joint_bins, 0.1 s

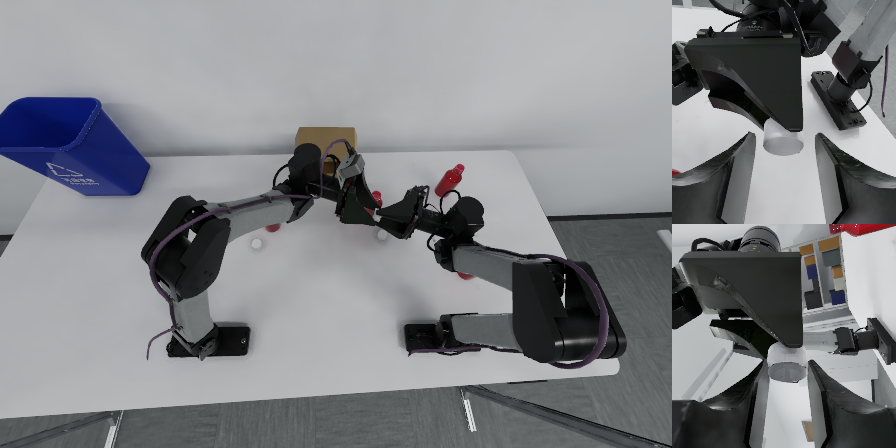R joints 2 86 24 61 -67 105, 272 -129 217, 35 94 0, -25 9 -96, 31. L joints -38 116 76 40 73 -14, 279 -113 220, -35 -94 0, -91 34 25, 49. Camera -1 1 728, 44 -3 -90, -1 -100 3

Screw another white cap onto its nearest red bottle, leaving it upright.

128 128 128 128 128 128 71 128 128 128 128 127 128 141
